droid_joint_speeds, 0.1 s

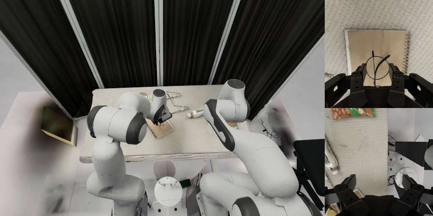R joints 0 -40 -1 -152 0 111 44, 329 -255 302, -2 1 -100, -100 -1 2, 85. L joints -10 15 -12 -135 5 150 77, 474 60 73, 0 0 -100, -54 84 0, 42. Camera -160 47 1185, 56 0 -83, -1 -100 0

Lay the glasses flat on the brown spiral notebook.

[0.00, 0.00, 0.00, 0.00, 0.00, 0.00, 0.00, 0.00, -0.05, 0.28, 0.06, 0.03, 0.14, 0.27, -0.11, 0.98]
